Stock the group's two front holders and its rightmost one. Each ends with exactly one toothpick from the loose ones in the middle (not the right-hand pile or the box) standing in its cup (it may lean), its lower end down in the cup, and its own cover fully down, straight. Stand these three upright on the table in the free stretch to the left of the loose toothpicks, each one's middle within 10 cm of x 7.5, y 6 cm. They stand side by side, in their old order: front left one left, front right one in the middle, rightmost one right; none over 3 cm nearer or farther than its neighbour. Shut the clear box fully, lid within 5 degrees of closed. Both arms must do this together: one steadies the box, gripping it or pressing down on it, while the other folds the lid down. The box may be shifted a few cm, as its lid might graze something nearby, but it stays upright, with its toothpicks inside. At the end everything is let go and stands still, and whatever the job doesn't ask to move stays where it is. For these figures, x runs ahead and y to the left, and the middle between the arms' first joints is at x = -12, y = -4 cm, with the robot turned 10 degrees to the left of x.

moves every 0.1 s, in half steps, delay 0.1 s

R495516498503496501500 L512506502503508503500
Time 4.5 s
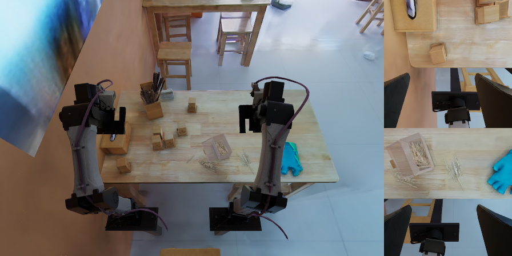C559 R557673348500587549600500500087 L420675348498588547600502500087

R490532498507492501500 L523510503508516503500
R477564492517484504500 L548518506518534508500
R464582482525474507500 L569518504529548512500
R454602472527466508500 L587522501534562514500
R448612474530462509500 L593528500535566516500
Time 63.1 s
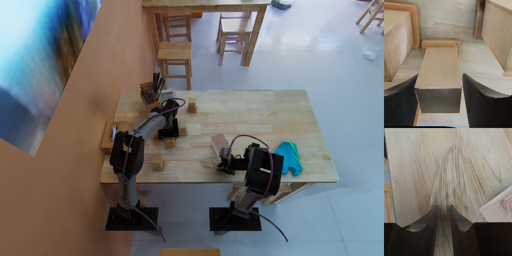C559 R529746335413547518523504597016 L468739373497597523599500514042

R510512494498498490500 L500498500500500500485
R510512494498498490500 L500498500500500500485
R510512494496498491484 L500498500500500500485
R510512494496498491484
R508512494496498491495
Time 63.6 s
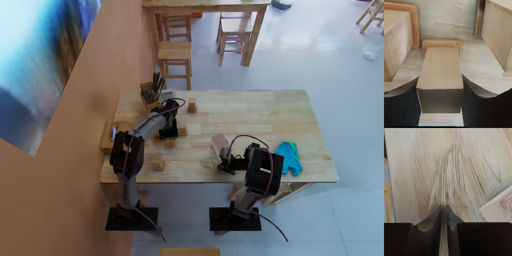C559 R529746335414547518523504597000 L468739373497597523599500514042

R508510494497498493500
R507510495497498493500
R507510495497498493500
R498498501501500502500 L500492500
R492486506502502510500 L502488499
R492478506502502510500 L505478491
R491470504501502508500 L511468485
R484450509498508505500 L517464467
R476428516496514500500 L526460454506502500490
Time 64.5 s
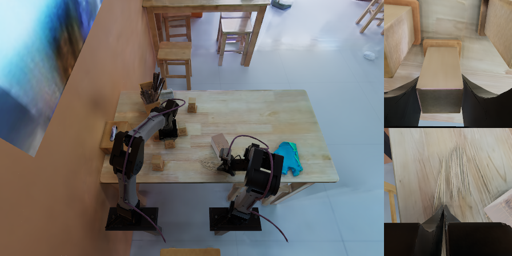C559 R529746334414548517523507597000 L467739370496598519599502514042

R458412518482528494500 L530464436508510499490
R444410512466540490500 L525470425508514499490
R433416500444552491500 L519478421508520499490
R430422494433560489500 L517482421507526497490
R437422505434564486500 L513482421506524498490
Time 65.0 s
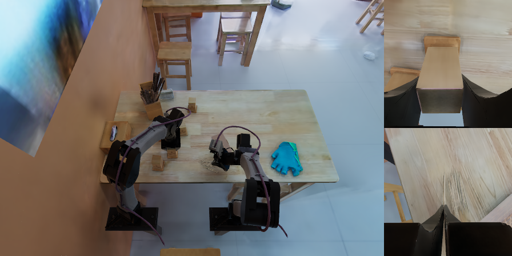C559 R518732335425563520538517591000 L472736354498598521600501503042

R442416516444566484500 L509484423506522498490
R456428514456556488500 L509486438506514498490
R465440515469546493500 L508486456506508498490
R480458515482532499500 L506476478506504498490
R486470512491518504500 L503464492506500498490
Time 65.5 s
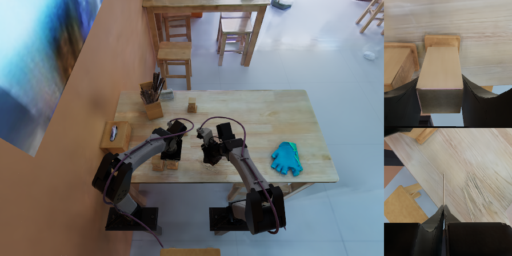C559 R510723336441578521566532569000 L473735341500598521600501492042

R489474509496510506500 L501440497506498498490
R484472509501502508500 L506414504507498495490
R482470510504500509500 L516392517512498493490
R482470510504498509500 L519384525515498489490
R485476506504498509500 L517402521516498491490
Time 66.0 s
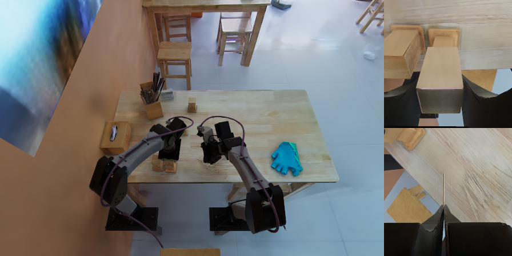C559 R511721337443579522569532564000 L472723339498598518600503492042

R487484501501498508500 L513422516514500492490
R490490498500498506500 L512446512512500493490
R494492500 L511462511510498494490
R496494502 L508468510510500494490
R498496501 L508470510508500494490
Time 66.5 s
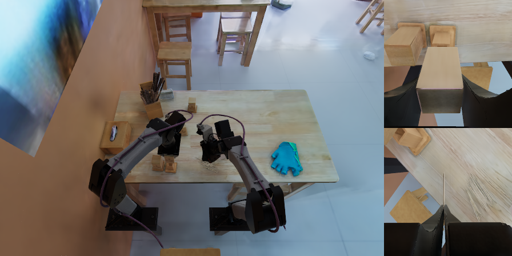C559 R509720337440577522568535565000 L473717340499598519600502492042

L508470510508500494490
L508470510510500494490
L508476508508500494490
L506484504506500498490
L505492502
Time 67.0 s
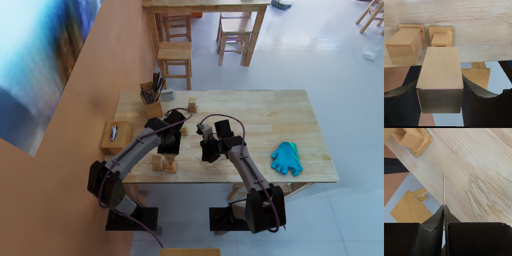C559 R509720337440577522568535565000 L474714341502597523600500492042

hold
hold
hold
hold
hold
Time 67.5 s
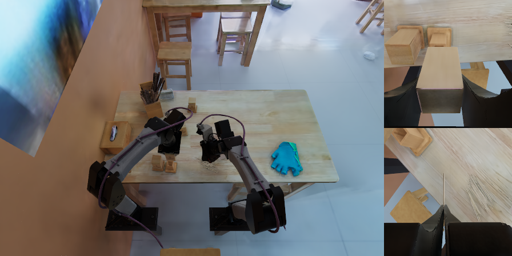C559 R509719337440577522568534565000 L474713341502597523600500492042

hold
R491500499494504496500 L482500503
R482498499488510492500 L465498504
R461496499472524486500 L426496505
R449500497458538476500 L389494505
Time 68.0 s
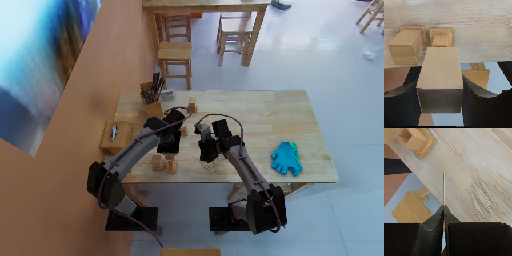C559 R505717336441578521569535564000 L470712343502597525600500494042

R438506498446550470500 L368500501
R435506501443560467500 L368506496494508500490
R435506505444564465500 L398514490491512499490
R433506506443566463500 L427518487489514500490
R429506506445566462500 L465520484489516500490
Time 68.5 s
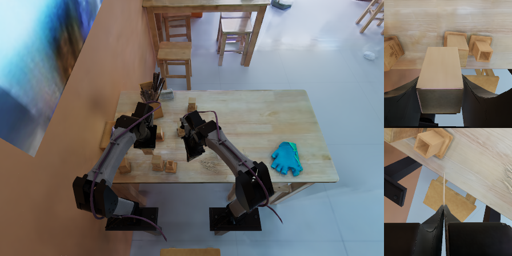C559 R489714334461592501589537529000 L446708346499596528600501498042

R427504507446566464500 L484522483490512498490
R431512507454558467500 L495520483490510498490
R438520506460552471500 L495520483490506498490
R457536505471538477500 L496520484492504497490
R472548505480528482500 L496520486492502497490
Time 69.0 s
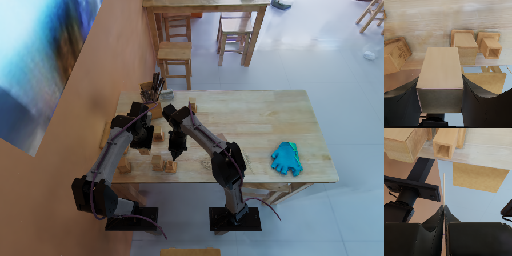C559 R474714335476596484597523490000 L444709345500597526600501493042

R488548503488518488500 L497516488495502498490
R494542502492510490500 L500508496
R500536500492504492500
R506534498492502490500
R507534497492502490500
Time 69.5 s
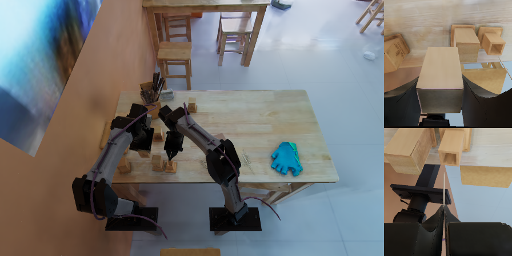C559 R472716335477596483596521483000 L444711343502597523600500492042

R507532497492502490500
R507532497492502492500
R507532497492500492500
R507528497492500492500
R507520495495500493500
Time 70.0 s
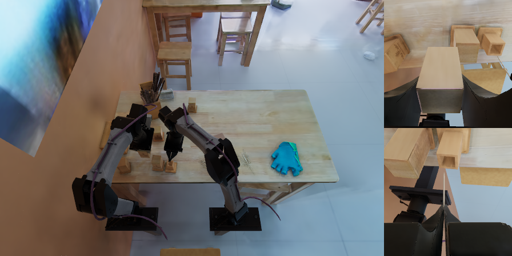C559 R472719335478596481597518482000 L444711344502597524600500492042

R507510497
R506502498
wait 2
R501504502
R501508502
R499516507
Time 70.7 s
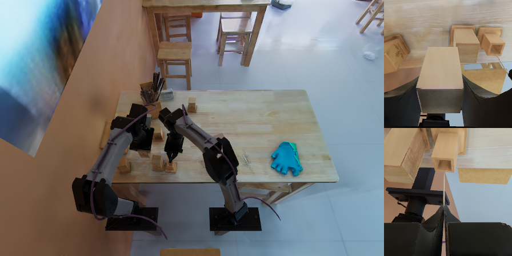C559 R472721335480596479597516482000 L444711344502597524600500492042

R496524512
R495534515
R495540515
R495544515
R495544515
